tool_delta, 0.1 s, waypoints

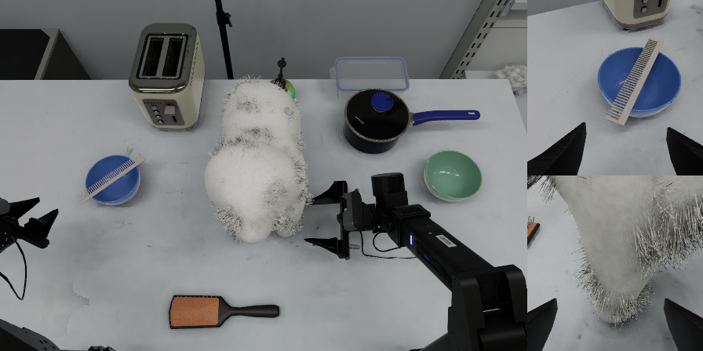R 78 819 293, -94 33 6, 7 2 100, 86. L -478 731 295, 34 57 75, 92 -1 -40, 56. Camera 895, -3 89 45, 100 3 0

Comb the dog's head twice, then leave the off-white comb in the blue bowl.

R501504521500500500501 L500500500500500500501
